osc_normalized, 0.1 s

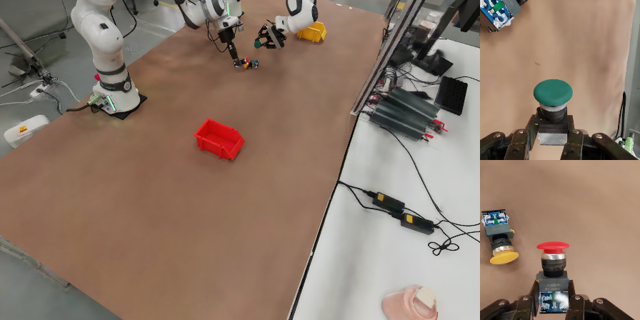R 338 -39 70, 53 -8 -84, 44 -83 35, 34. L 351 199 72, -76 0 -65, -65 -5 76, 37. Camera 862 -1149 865, -23 56 -80, 89 45 6

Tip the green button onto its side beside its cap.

[0.012, -0.019, -0.011, 0.060, 0.050, -0.082, 1.00, -0.014, 0.039, -0.015, -0.038, 0.066, 0.079, 1.00]
